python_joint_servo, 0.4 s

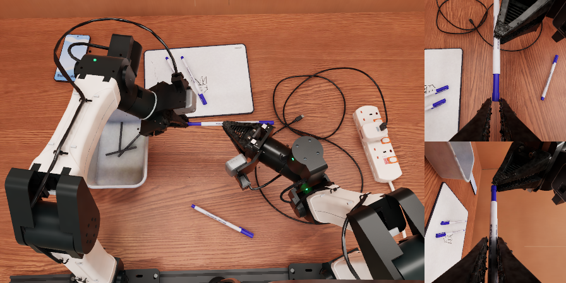R joints 24 90 20 66 -31 -89, 315 -18 176, 59 81 -5, 7 1 100, 8. L joints -10 104 87 -69 42 81, 327 79 183, -5 -67 -74, -100 4 4, 7. Camera 7 24 905, 35 -1 -93, -3 -100 0
right.servo_j([0.426, 1.578, 0.357, 1.149, -0.539, -1.553])
right.gripper.move(0.008)
left.servo_j([-0.169, 1.812, 1.522, -1.206, 0.734, 1.408])
left.gripper.move(0.007)

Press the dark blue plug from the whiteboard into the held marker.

right.servo_j([0.432, 1.577, 0.356, 1.146, -0.533, -1.553])
right.gripper.move(0.002)
left.servo_j([-0.234, 1.792, 1.500, -1.130, 0.725, 1.322])
left.gripper.move(0.001)
